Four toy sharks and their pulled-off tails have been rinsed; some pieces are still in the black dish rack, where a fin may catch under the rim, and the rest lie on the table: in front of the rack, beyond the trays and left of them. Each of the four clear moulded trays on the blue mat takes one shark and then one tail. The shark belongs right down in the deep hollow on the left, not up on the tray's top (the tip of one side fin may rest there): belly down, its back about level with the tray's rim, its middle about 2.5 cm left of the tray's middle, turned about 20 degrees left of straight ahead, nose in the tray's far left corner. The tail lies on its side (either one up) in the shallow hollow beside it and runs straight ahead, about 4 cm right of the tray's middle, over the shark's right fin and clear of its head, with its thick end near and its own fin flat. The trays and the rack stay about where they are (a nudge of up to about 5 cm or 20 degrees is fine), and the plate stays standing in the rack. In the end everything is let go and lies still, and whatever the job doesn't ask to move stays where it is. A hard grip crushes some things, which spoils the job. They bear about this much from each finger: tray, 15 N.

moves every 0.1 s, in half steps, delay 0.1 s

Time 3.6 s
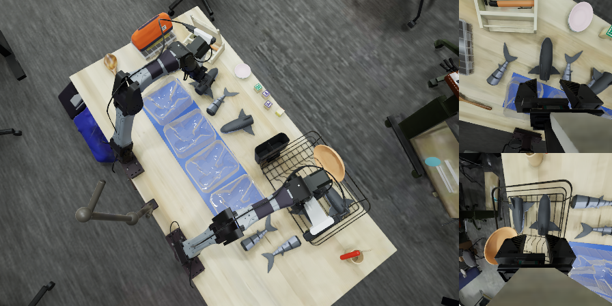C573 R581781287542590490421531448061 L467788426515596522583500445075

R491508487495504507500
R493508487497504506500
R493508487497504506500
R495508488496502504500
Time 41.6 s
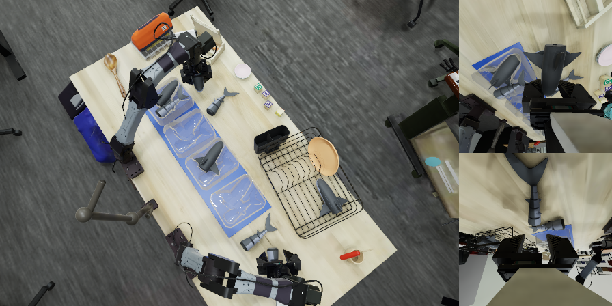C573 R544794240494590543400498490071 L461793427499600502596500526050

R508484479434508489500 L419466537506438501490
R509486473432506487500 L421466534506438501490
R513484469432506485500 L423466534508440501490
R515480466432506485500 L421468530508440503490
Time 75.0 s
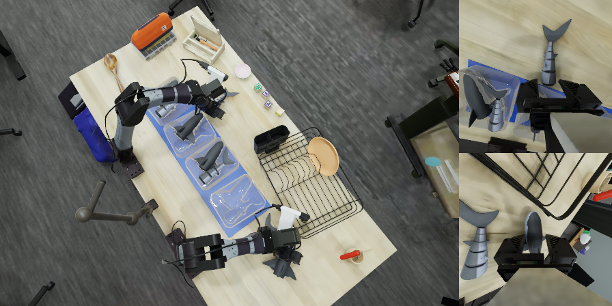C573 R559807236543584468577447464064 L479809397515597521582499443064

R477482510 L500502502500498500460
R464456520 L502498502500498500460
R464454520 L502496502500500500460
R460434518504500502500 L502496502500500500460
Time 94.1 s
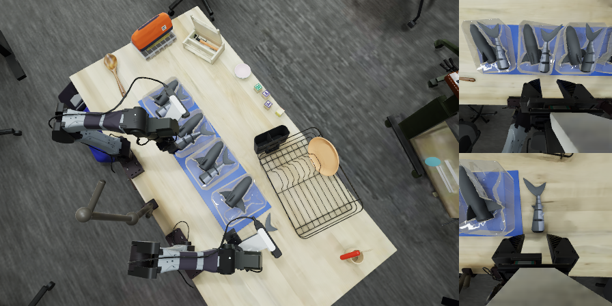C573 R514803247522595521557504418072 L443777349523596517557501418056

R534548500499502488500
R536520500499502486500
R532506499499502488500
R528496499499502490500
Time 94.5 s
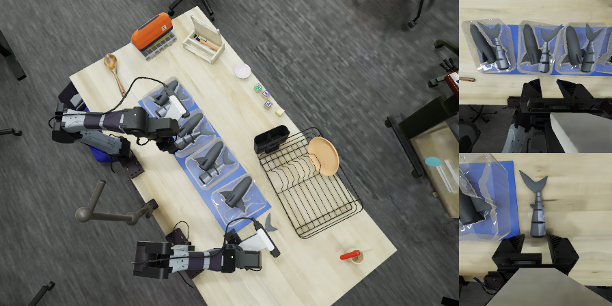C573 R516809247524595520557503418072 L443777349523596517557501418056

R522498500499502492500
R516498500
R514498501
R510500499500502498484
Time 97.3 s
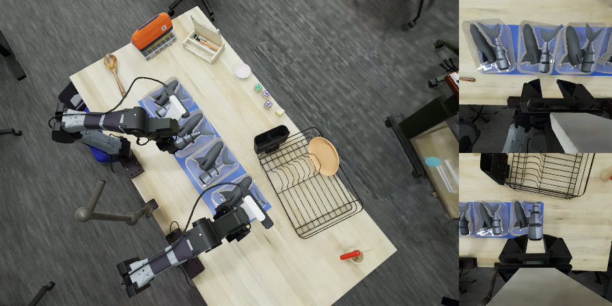C573 R510765274536589528559502419047 L443777349523596517557501418056

R521534526508510483490
R525520524510508481490
R524512522510508483490
R520510516509506485490
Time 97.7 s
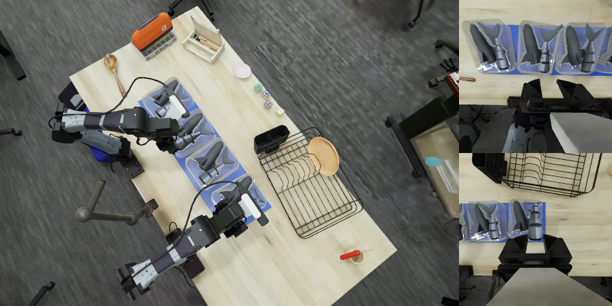C573 R509774277539587529557502418047 L443777349523596517557501418056

R518504514507506485490
R517502512507504487490
R515502510507504487490
R515502509507504487490
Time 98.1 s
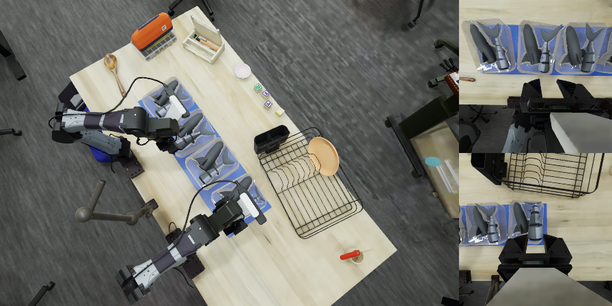C573 R510776278541586530556502417047 L443777349523596517557501418056

R511504509505502489490
R511500509505502489490
R513494507505502489490
R513492505503502490490
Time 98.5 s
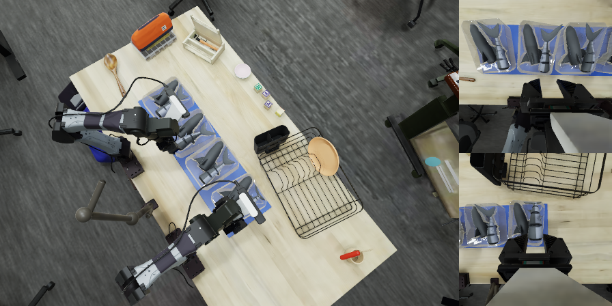C573 R510779279542586530556502417047 L443777349523596517557501418056

R512490503503502492490
R510488501503502492490
R510490501503502492490
R510490501503502492490
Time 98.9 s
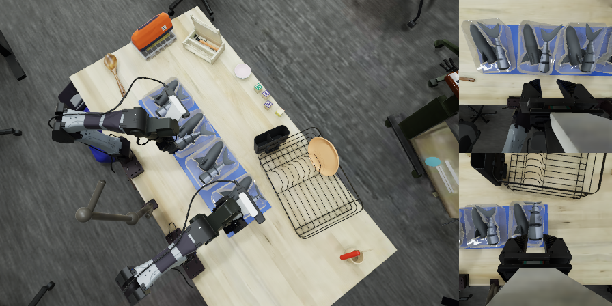C573 R510778280543585530556501417047 L443777349523596517557501418056

R508492501503502494490
R506494499
R504498500
hold
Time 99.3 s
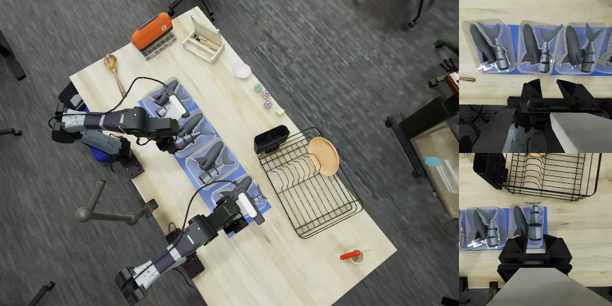C573 R511777280545583531556501417047 L443777349523596517557501418056

hold
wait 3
R492518497494502505490
R485536495491502511490
R479556490488504517490
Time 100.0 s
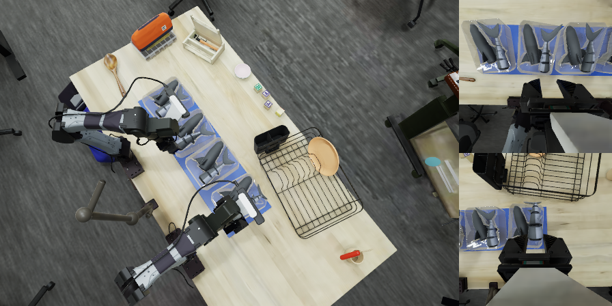C573 R511779280545584530555501416047 L443777349523596517557501418056

R475570489486506522490
R472576485484506524490
R470574485484504524490
R472566485486504522490
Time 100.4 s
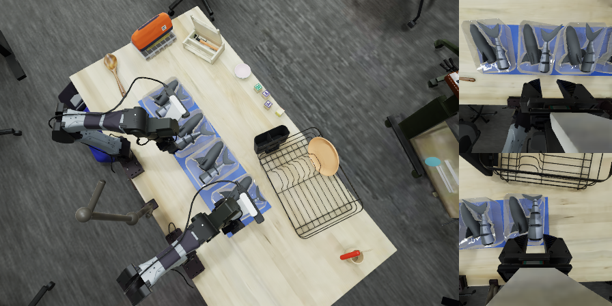C573 R507789278536590523553500415047 L443777349523596517557501418056

R470562485486502520490
R474556487490502517490
R479550490491500515490
R487534493493500511490
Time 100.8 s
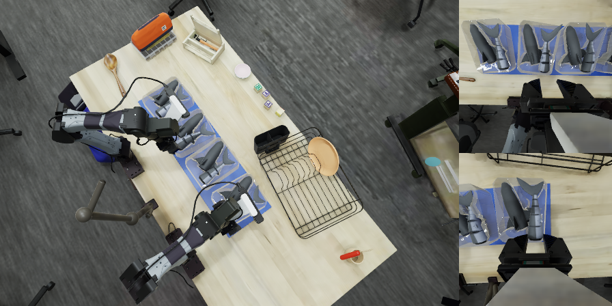C573 R503798275529594518552500415047 L443777349523596517557501418056

R492520497497500506490
R491514495495500507490
R491512495497500506490
R489510493495500507514
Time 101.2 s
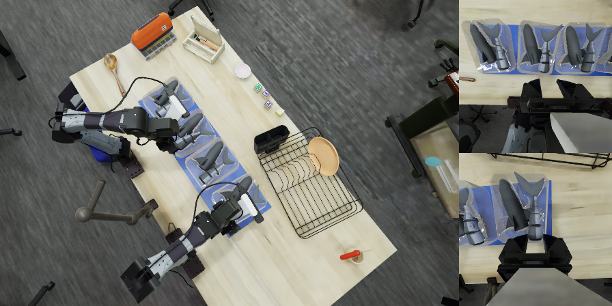C573 R503799276529594518553500415047 L443777349523596517557501418056

R489510493495500507510
R489510493495500507509
R487512495497500508500
R481484494497500508500
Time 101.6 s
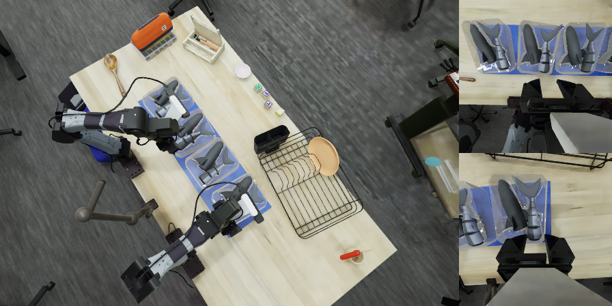C573 R504799276530594518552499415057 L443777349523596517557501418056

R479456492497500508500
R473416489497500506500
R477382490
R479376490
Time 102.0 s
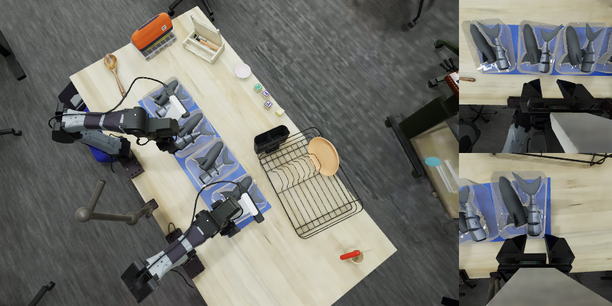C573 R502790275527595516552500415057 L443777349523596517557501418056

R474390483
R474436479
R476468480494500505500
R482488484
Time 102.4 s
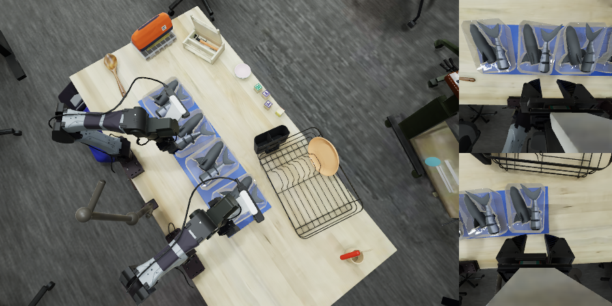C573 R500778274527595517552500415057 L443777349523596517557501418056

R491486491
R498484496
R500482498
R502482500
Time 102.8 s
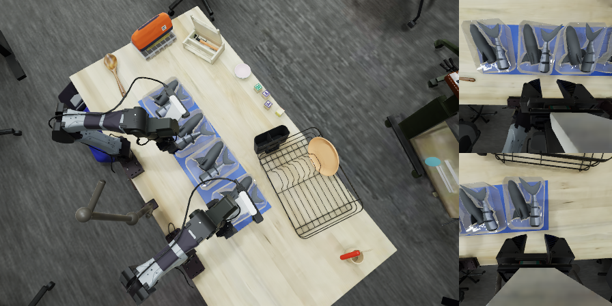C573 R498778273525596515552500415057 L443777349523596517557501418056

R504486500
R502492500
hold
hold
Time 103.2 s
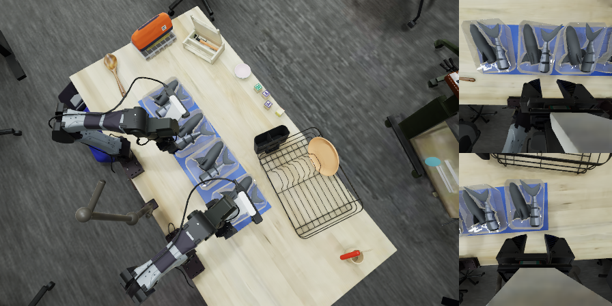C573 R499776273527595516552500415057 L443777349523596517557501418056

hold
hold
hold
hold
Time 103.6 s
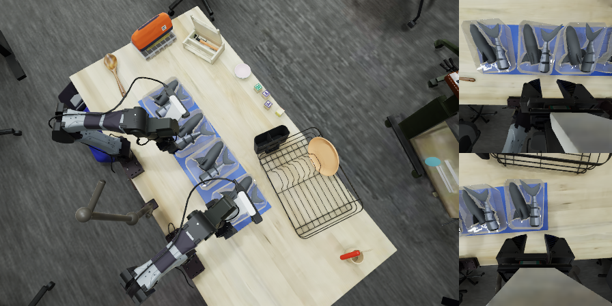C573 R499776273527595516552500415057 L443777349523596517557501418056

hold
hold
hold
hold
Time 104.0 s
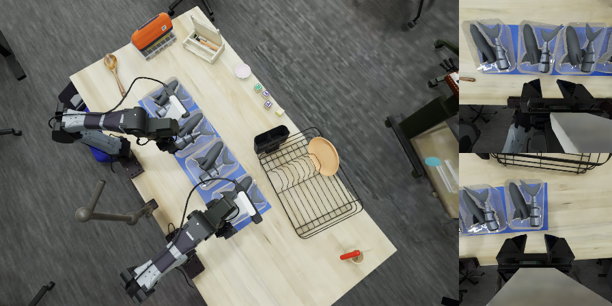C573 R499776273527595516552500415057 L443777349523596517557501418056

hold
hold
hold
hold
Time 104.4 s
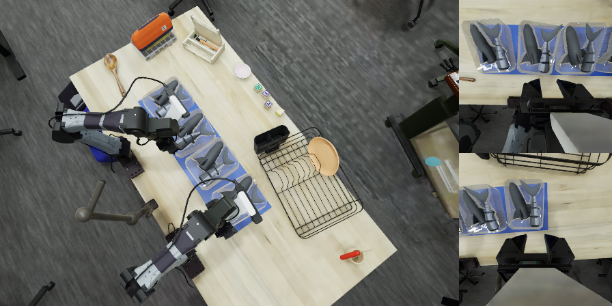C573 R499776273527595516552500415057 L443777349523596517557501418056

done
